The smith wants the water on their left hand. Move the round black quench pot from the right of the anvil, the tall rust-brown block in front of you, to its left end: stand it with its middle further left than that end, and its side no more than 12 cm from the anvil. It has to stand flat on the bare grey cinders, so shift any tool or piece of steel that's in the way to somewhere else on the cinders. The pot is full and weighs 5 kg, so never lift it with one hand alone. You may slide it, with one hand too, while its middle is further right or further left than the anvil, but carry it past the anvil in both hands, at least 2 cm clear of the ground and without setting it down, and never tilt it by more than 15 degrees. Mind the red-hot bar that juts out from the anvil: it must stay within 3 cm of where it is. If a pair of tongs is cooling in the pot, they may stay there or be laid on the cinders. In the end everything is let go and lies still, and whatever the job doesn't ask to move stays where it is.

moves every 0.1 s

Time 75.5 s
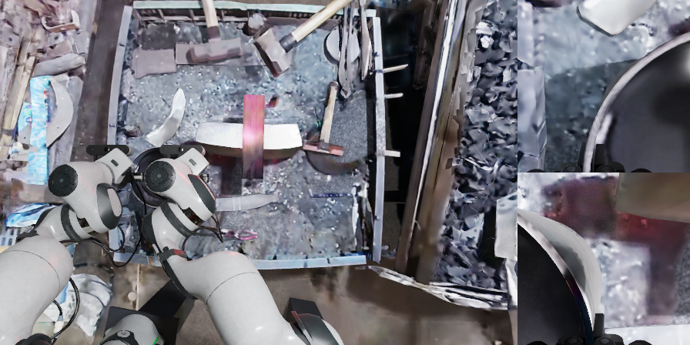C586 R449755264499600505600501501006e514634177 L400755267503600510600497501008e412602187

R483540497 L505507515
R485542496 L505508513
R486546495498501501495 L505511511500502500492
R488550493 L505514508499502501492
R490554491497501500495 L504518506498502501492e505513516
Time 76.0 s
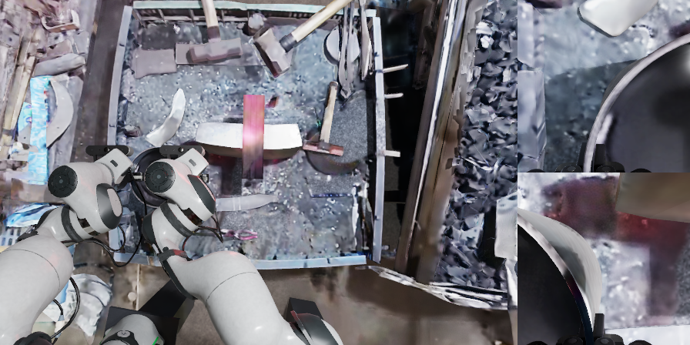C586 R448755264499600505600501501006e514634177 L400755267503599510600497501007e411602187

R492554490496501500495 L505521504497502501492
R494555488496501500495 L505524502497502501492
R495555487496501500495 L505526501496502502492
R497554486495501499495 L505529499496502502492
R499554485495501499495 L505531498495503502492
R500553484495501499495 L505534497495503502492
R501553484495501499495 L505535496494503502492
R501553485495501499495 L505534497495503502492
R502552485495501499495 L505534497495502502492
R502552485495501499495 L505534497495502502492
R503552485495501499495 L505534497495502502492
R502552485495501499495 L505534497495502502492
R502552485495501499495 L505534497495502502492
R502552485495501499495 L505534497495502502492
R502552485495501499495 L505534497495502502492
R502552485495501499495 L505534497495502502492
R502552485495501499495 L505534497495502502492
R502552485495501499495 L505534497495502502492
R502552485495501499495 L505534497495502502492
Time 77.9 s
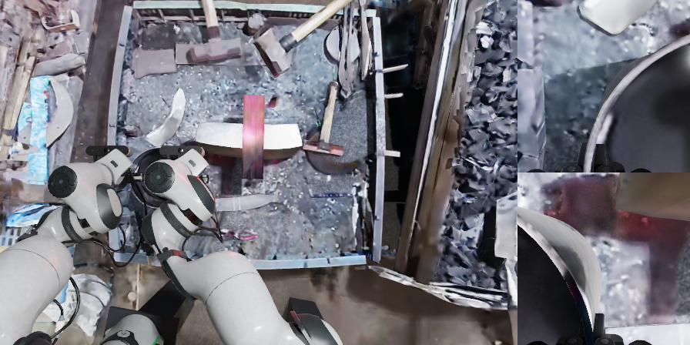C586 R448755264499600505600501501006e514634177 L400756266503599510600497501007e411602187

R512564476492501497540 L497531489494501502537
R522576467489500494540 L488529481493500503537
R522574467489500494539 L488527481493500503537
R522573466489500494526 L486525482493500503525
R522565466489500494514 L485517482493500503511
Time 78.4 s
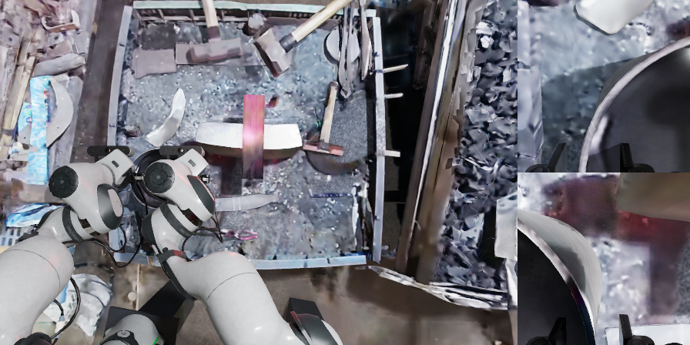C586 R448755264499600505600501501044e514633176 L401755266504599510600496501044e411602186

R522557466489500494500 L485509481493500503500
R523540466489500494500 L484493481493500503500
R523526465489500494500 L483480480493500504500
R523511464488500494500 L482466479493500505500
R523502463488501494500 L483457479493499505500
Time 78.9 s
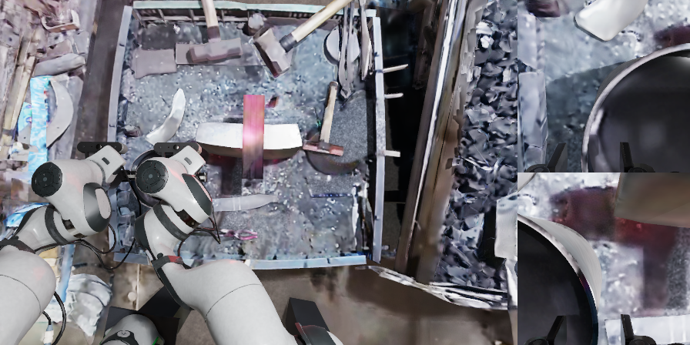C586 R449741265499600506600501501045e516627173 L401742267505599510600495500044e410596177

R521501463488501495500 L483454479493499505500
R519504464488501495500 L483455479494498505500
R517515465487501496500 L482466481494498505500
R515526467487501496500 L482476483493498506500
R513546469486501497500 L481497485493498506500
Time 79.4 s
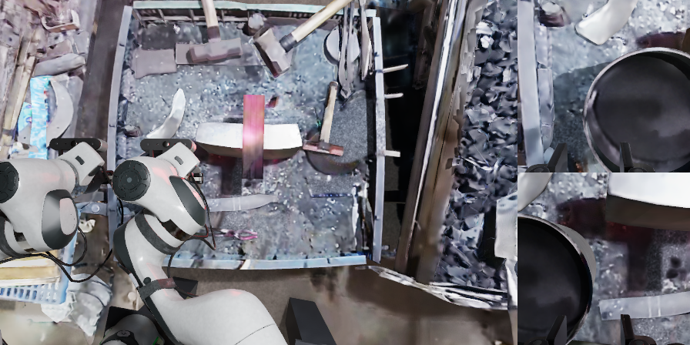C586 R451716262501600508600499501045e520615166 L402716264508599510600492499044e404588158

R511562471486501497500 L481514488493498507500
R510573473486501497500 L480526490493498508500
R509578475486500497500 L479531491492498508500
R508577476486500497500 L480531493493498508500
R508575477487501497500 L479530494493498508500
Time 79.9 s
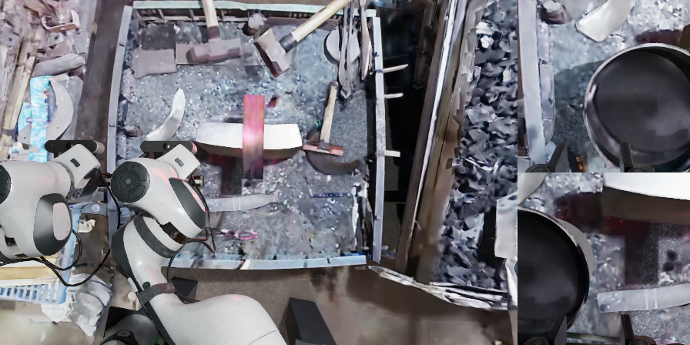C586 R452716260502600505600498500045e521614165 L401715263507599510600493500044e403588155

R507571480488500498500 L481528496493498507500
R506563485490500498500 L486526497494499506500
R504552489492499498500 L491522499495500505500
R503540492495499498500 L494516501496500503500
R500528495497499498500 L497511503
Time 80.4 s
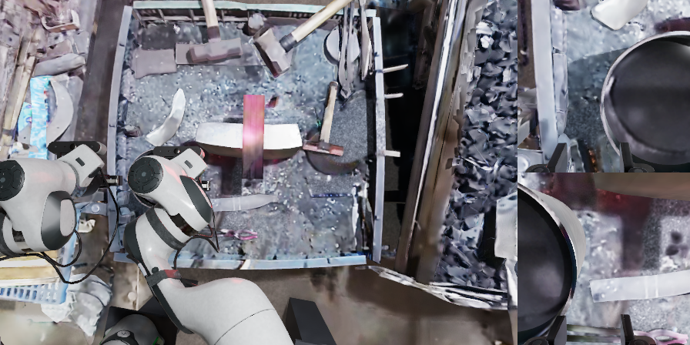C586 R454730256503600496600497500045e520619169 L397721261502600505600498501044e404589159

R498516498 L498505502
R498506501
R499500502 L501498499
R500498502 L501497498
R501498500 L502498497
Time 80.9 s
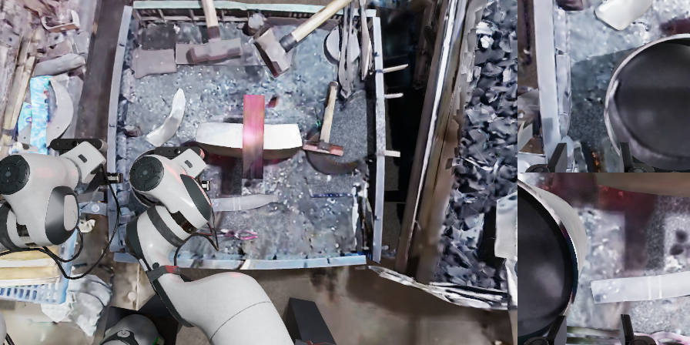C586 R453733256503600496600497501045e519621171 L397722263500600504600499501044e405589162

L502498497
R502500499 L502498497
R503500499 L502498497
R503500499 L502498497
R504500499 L501497498
R504500500 L501497498
R503500499 L501498498
R503500499 L501499498
R502500499 L501500498
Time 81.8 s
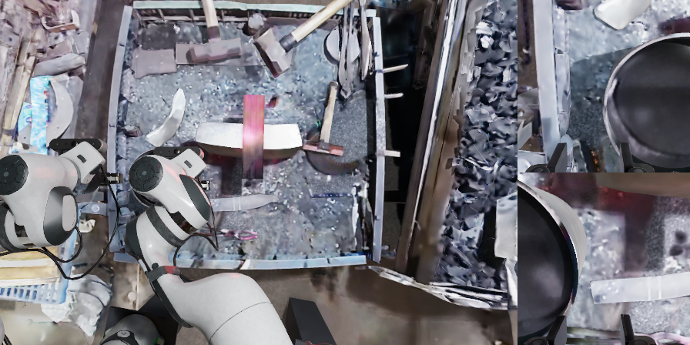C586 R453733256504600496600497501045e519621170 L397721262501600504600499501044e405589161

R502500499 L501501498
L500502498
L500502498
hold
hold
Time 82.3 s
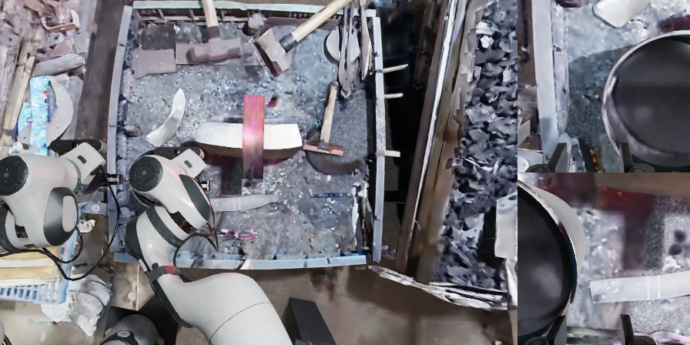C586 R454733256504600496600496501045e519621170 L397722261501600503600498502044e405589161

hold
hold
hold
hold
hold
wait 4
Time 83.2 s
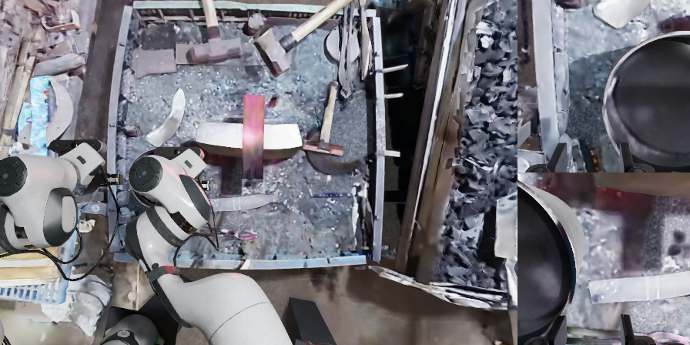C586 R454733256504600496600496501045e519621170 L397721262502600504600498501044e405589161

hold
hold
hold
hold
hold
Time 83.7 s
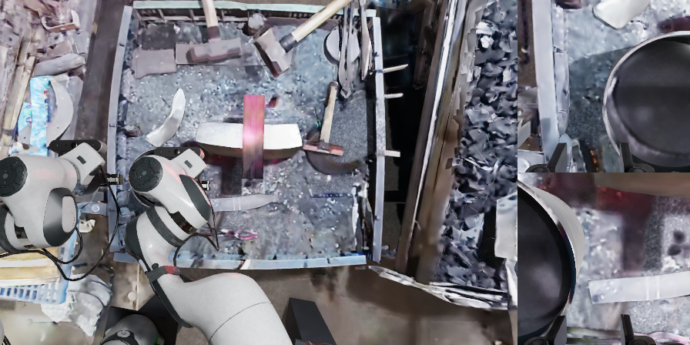C586 R454733256504600496600496501045e519621170 L397721262502600504600498501044e405589161

done
